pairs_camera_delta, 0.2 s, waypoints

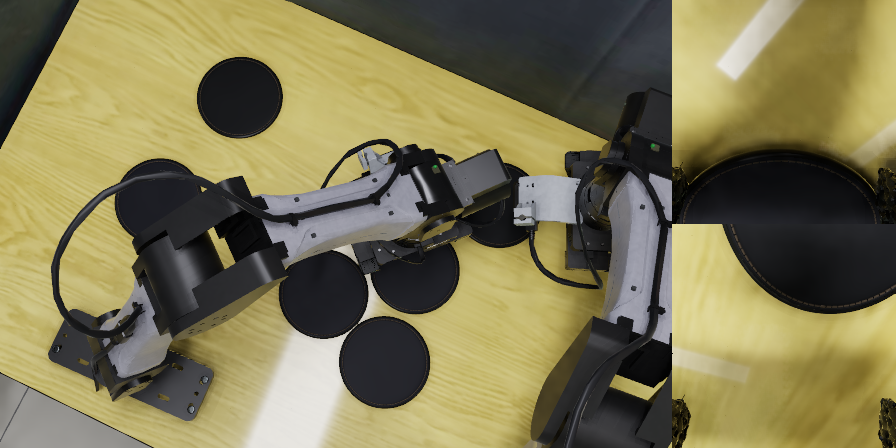R 301 -4 1030, 1 19 98, 5 -98 19, 94. L 86 19 1064, 0 20 98, 94 -34 7, 94. Camera 1059, 0 -21 -98

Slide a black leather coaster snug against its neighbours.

R: position x=+0 y=+0 z=+0 rotation rx=+0.1 ry=-0.1 rz=-0.1 | L: position x=+1 y=+3 z=-3 rotation rx=-0.1 ry=+1.3 rz=+6.3
